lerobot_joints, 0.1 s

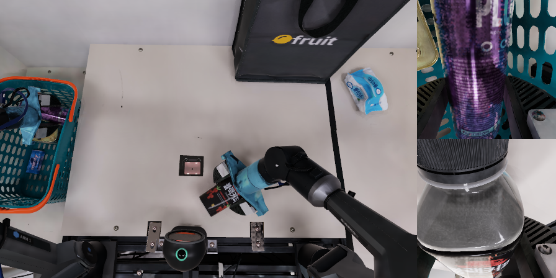R joints 31 90 -45 33 51 68, 163 -61 190, -17 39 -90, -84 -54 -7, 64. L joints 34 120 -72 -35 32 -15, 404 478 117, 41 -7 -91, 89 -20 42, 57. Camera 126 -8 860, 26 -1 -96, 1 -100 1
{"right_j1.pos": 30.5, "right_j2.pos": 90.0, "right_j3.pos": -45.2, "right_j4.pos": 32.6, "right_j5.pos": 50.8, "right_j6.pos": 67.8, "right_grip.pos": 68, "left_j1.pos": 34.2, "left_j2.pos": 119.7, "left_j3.pos": -71.7, "left_j4.pos": -34.5, "left_j5.pos": 32.3, "left_j6.pos": -14.8, "left_grip.pos": 61}

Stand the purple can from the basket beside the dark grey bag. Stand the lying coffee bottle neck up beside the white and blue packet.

{"right_j1.pos": 30.4, "right_j2.pos": 86.9, "right_j3.pos": -47.3, "right_j4.pos": 30.4, "right_j5.pos": 54.7, "right_j6.pos": 71.7, "right_grip.pos": 24, "left_j1.pos": 33.9, "left_j2.pos": 110.9, "left_j3.pos": -70.8, "left_j4.pos": -32.6, "left_j5.pos": 34.6, "left_j6.pos": -16.2, "left_grip.pos": 17}
